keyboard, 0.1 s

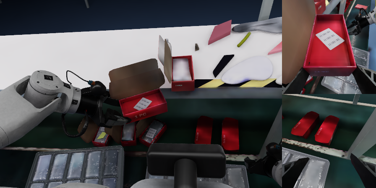R 318 833 440, -9 71 70, 99 0 13, 82. L -124 574 485, 74 64 20, 28 -3 -96, 70. Camera 1006, -9 71 69, 99 13 0

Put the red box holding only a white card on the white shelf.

L> d1 r15 w20 q5 x18
